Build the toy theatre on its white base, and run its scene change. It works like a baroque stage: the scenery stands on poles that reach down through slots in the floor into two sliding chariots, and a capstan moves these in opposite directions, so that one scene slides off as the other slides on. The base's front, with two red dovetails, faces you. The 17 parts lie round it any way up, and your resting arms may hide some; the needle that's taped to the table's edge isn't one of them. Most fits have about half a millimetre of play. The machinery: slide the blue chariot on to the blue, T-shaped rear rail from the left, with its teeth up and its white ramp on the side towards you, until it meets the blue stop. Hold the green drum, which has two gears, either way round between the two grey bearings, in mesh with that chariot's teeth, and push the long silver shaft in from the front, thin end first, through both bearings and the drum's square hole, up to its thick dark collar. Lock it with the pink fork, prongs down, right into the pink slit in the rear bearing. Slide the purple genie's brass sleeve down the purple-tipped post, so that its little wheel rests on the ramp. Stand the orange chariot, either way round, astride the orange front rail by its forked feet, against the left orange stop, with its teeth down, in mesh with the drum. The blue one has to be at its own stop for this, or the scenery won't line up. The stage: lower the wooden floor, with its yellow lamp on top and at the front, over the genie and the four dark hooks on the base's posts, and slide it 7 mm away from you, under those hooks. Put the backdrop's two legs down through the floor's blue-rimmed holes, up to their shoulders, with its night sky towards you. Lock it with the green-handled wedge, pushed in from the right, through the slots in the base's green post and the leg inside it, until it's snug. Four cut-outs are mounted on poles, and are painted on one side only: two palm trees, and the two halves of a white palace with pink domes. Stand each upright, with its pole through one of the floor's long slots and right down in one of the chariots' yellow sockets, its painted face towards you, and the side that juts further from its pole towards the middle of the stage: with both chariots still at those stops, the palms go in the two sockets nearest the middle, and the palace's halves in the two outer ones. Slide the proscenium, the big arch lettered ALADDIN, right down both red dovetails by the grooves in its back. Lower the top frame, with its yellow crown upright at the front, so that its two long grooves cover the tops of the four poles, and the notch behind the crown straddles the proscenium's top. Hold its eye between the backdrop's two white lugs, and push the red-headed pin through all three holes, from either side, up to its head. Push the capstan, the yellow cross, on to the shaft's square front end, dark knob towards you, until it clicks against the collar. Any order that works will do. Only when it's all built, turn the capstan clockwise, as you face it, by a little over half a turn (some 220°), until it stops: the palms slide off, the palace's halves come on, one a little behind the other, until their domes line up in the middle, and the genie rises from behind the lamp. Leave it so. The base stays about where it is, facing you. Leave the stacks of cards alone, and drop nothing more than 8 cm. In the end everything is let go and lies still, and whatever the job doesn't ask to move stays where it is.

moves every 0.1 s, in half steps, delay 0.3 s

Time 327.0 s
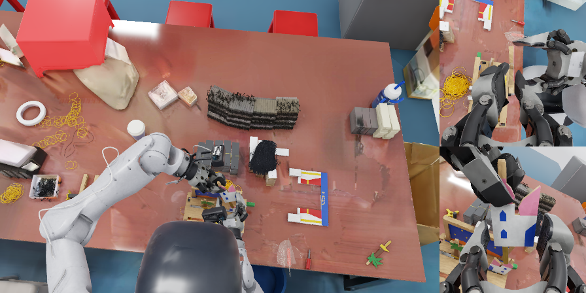C564 R508769338496509599592462507063e553784210 L504764340579557476495467406006e397737302

R502502482
R502500468
R501500464
R501500478
R502500482
R500500488e518496500 Le500500500
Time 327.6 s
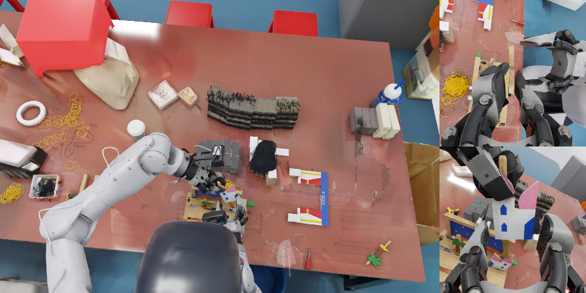C564 R509768335496509599592462507064e554783208 L504764340579557476495467406006e397737302

R500500486
R499500492e523498507 Le500500500
R501500490
R501500494e521498507 Le500500500
